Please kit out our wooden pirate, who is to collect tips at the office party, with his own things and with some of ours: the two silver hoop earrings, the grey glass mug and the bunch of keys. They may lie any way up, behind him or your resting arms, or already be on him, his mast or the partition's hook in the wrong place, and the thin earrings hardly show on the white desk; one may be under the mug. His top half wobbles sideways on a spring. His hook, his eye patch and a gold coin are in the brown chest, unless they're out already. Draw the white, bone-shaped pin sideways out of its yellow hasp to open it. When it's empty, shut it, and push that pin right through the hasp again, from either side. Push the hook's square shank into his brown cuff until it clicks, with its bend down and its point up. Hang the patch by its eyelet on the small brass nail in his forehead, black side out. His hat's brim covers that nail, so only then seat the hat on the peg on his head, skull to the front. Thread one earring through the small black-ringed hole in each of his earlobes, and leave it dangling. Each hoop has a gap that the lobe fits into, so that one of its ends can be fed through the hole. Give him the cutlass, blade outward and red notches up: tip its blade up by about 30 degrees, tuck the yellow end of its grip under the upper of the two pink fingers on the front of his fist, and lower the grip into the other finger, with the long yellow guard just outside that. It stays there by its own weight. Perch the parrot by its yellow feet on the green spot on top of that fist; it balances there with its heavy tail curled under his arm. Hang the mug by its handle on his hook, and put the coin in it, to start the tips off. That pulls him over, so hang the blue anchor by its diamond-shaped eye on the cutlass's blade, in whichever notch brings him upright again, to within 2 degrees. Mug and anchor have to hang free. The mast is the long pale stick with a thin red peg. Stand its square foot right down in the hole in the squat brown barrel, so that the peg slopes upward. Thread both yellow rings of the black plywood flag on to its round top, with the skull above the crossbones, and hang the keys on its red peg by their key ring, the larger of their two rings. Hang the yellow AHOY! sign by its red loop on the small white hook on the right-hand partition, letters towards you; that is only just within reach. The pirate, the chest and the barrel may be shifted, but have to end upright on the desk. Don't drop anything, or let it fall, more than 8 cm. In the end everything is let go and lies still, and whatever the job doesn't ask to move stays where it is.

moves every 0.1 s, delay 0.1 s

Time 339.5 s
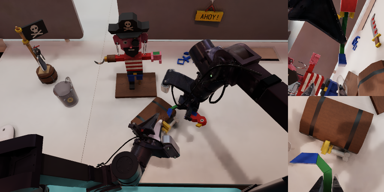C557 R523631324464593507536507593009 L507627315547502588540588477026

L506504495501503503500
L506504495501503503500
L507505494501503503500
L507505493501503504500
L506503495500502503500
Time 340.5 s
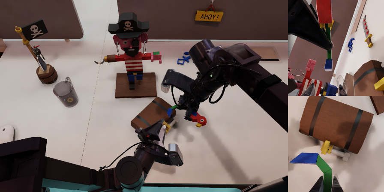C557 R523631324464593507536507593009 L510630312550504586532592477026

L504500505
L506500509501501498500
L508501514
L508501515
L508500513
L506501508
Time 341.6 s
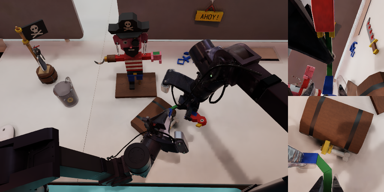C557 R523631324464593507536507593009 L515629321551502586534591478026

L505502507
L504502505
L502502502
L501502500
L501502499
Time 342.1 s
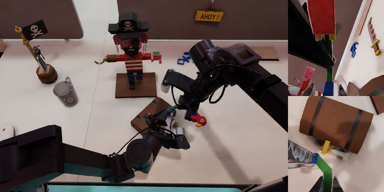C557 R523631324464593507536507593009 L516629323550502586534591478026

L501502500
L501502500500500501474
L500501500500500500474
L500501500500500500488
L500499500500500500491
L500499500500500500491
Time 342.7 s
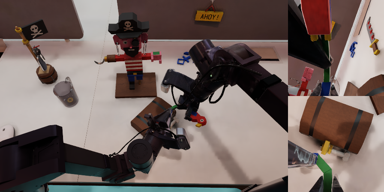C557 R523631324464593507536507593009 L517630323551503586533592477010

L500500500500500500491
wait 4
R501500500500500500514
R501500500500500500514
R500500500500500500512
hold
hold
hold
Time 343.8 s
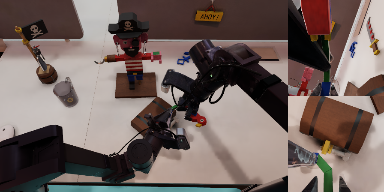C557 R523631324464593507536507593022 L517630323551503586533592477010

hold
R502493500
R504487499
R508478498
R511474497
R510476497
R507482496
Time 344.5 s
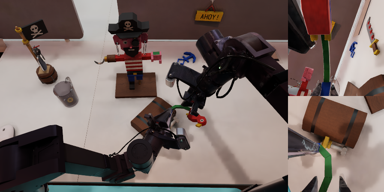C557 R527621324465593508536505593022 L517630323551503586533592477010

R503491497
R500497498
R498499499
R498499499
R498499499
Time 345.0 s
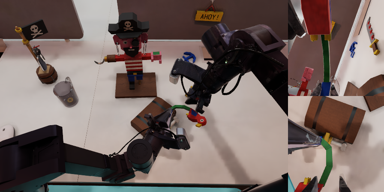C557 R528619323465593507536506593022 L517630323551503586533592477010

R498499500
hold
hold
hold
hold
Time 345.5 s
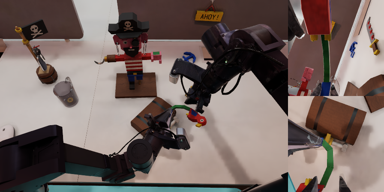C557 R528619323464593507536507593022 L517630323551503586533592477010

R509499501
R518498501
R530496502 L499498503500499498491
R535495502 L498497506499497496491
R536495501 L498497508499496495491
R535497501501497499509 L496495515497493491491
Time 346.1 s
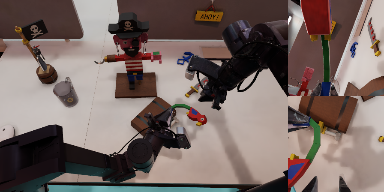C557 R541618325464593507537507593022 L517629324549502587537590478010

R536498502501496499509 L495493522496491487491
R525507505501491498506 L495492526495490483491
R514516506501486496500 L497494525494490482491
R510523509502482495500 L499495524494490481491
R513527513503481493500 L501498524493491481491
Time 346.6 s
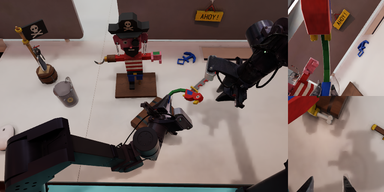C557 R552621327465594504526505596031 L515625334537498593558578479010

R514524513503484493500 L503503524493492481491
R511519510503487494500 L505506524493493481491
R510515507502489495500 L506509525493494481491
R509513506502491495500 L506511525493494482491
R509514506501491495500 L505510520494495486491
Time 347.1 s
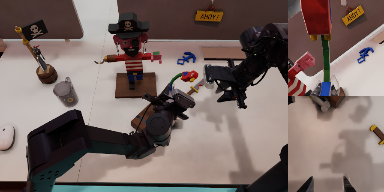C557 R556630332472596501503500600031 L518627347524499597583552480010

R509514507501491495500 L503509515495497490491
R511518509502488494500 L502509516496497491491
R513521511502486494500 L502510520496496490491
R515525514502482493500 L500513527495494486491
R516528515503480492500 L499513534495492483491
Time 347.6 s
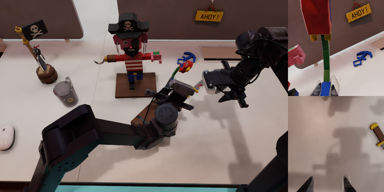C557 R560637337477597499486498599031 L519631355519501598591537482010

R516528515503479491500 L495511538496491481491
R515527516503479491500 L493507538497491481491
R511517510502486493500 L495504523498494488491
R510516509501487494500 L495500519499496489491
R509516509501486493500 L497497519500496489491
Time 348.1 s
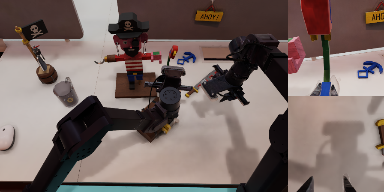C557 R565648344487599498458496590031 L517634370507502600599511493010

R509517509501487493500 L495496520500496490491
R508514509501488494500 L495498515500497493491
R507512507501490495500 L497499508500498496491
R506511506501491495500 L499500504500499497491
R505508505501493495500 L498500504
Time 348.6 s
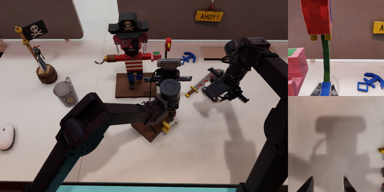C557 R567654348493600498443497582031 L515632377503501600600499497010

R505509503500494496500 L498500505500498498491
R504506501499496496500 L499501504
R505506502499496496500 L499502502
R505506503500495496500 L499502501
R505506503501495496500 L499501501
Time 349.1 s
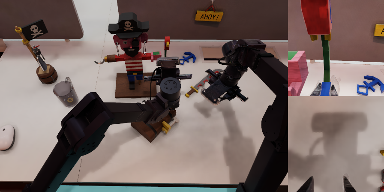C557 R568658350496600498437499577031 L515632378501500600600497499010

R504504502500496497500
R503503499499498497500
R503501499
R503500499
R502500498
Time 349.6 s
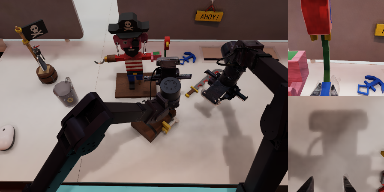C557 R569659351497600499434499575031 L515632378501501600600497499010

R502500498
R502500498
R501500499
R501500499
hold
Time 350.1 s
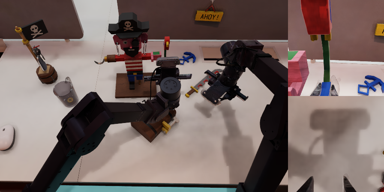C557 R569659351499600498434501575031 L515632378501501600600497499010

hold
L495501500
L490502499
L486501499
L486495499
L491493499502500497491
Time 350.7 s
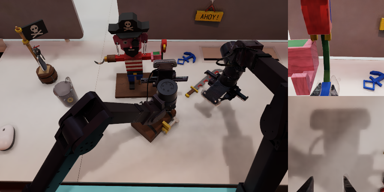C557 R569659351499600498434501575031 L510635378500502600600499500010

L493495499
L494496498
L494496499
L494496499
L495498499
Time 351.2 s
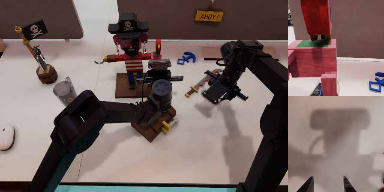C557 R569659351499600498434501575031 L507635378499502600600498501010

L497499499
L499499500
hold
L500498499
L500498499
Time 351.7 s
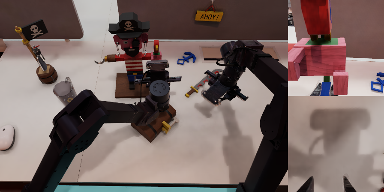C557 R569659351499600498434501575031 L506636378499501600600497501010

hold
L501498499
hold
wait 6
L500500500500500500514
L500500500500500500514
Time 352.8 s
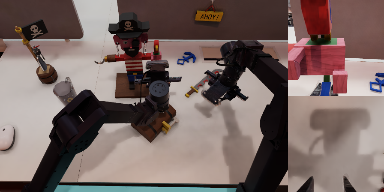C557 R569659351499600498434501575031 L506635378500501600600497500012

L500500500500500500511
hold
hold
hold
hold
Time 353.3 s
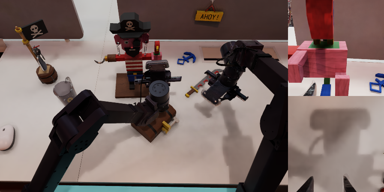C557 R569659351499600498434501575031 L506635378500500600600496500023

L500501495
L500501489
L500500484
L499498484
L498499487
L497499490
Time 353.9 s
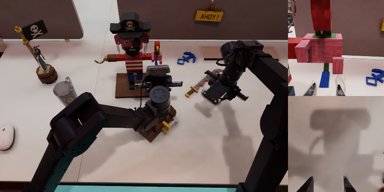C557 R569659351499600498434501575031 L507635371501501600600496499023

L497500493
L498499493
L498500493
L498500492
L498500493
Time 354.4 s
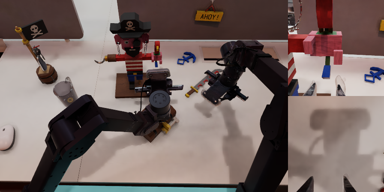C557 R569659351499600498434501575031 L507635368501501600600496499023

L498499496
L498500498
L497500500
L497500500
L498500500
L498500500
hold
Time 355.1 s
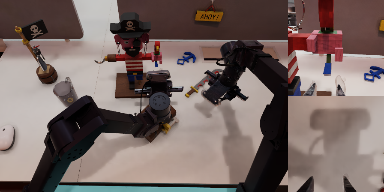C557 R569659351499600498434501575031 L506635366500500600600496500023

hold
hold
hold
R498500509501500499509 L499499497499503499514
R496500517503500497509 L498498494499506498514
R492501528505500494505 L498496491500511495508
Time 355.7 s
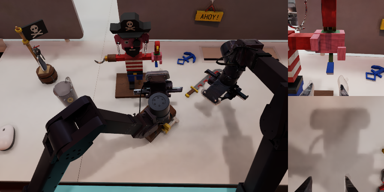C557 R569658353500600500434501575036 L505635365501501600600496499032

R488501534505500492500 L498496489500513493500
R489501532505500493500 L499495490500512493500
R488502531505501493500 L499494489500513492500
R486502532506501492500 L499495487499515491500
R487502529506501493500 L500495489499514491500
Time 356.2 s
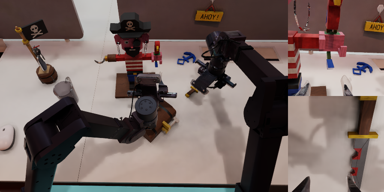C557 R564658368511599509433501574039 L503633360520501598597488481037

R488502522505501495500 L499494487498515490500
R491502518504501496500 L498495484498517489500
R496502511502501497500 L498494482497519487500
R499502504 L498495481496519486500
L498495480495519486500
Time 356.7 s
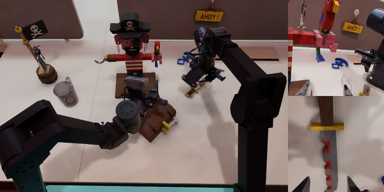C557 R559658377517597515433500574039 L501631353543500590586472458037

L498495480495520487500
L497494479495520487500
L497494479494519488500
L497495478494519488500
L497495477493520488500
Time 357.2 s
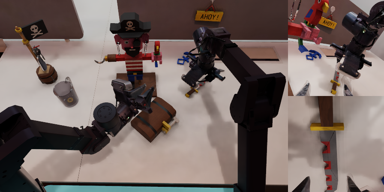C557 R559659377518597515433501574039 L499628343569495572562452438037

L496496478493519489500
L497494478493519490500
L498496482494515492500
L499497486495512494500
L498497486495511495500
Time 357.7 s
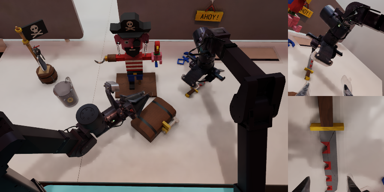C557 R559659377518597515433501575039 L497627336583491556540439431037

L497496485495512495500
L496495480493516494500
L495495476492519494500
L495494474492520494500
L495495475492519495500
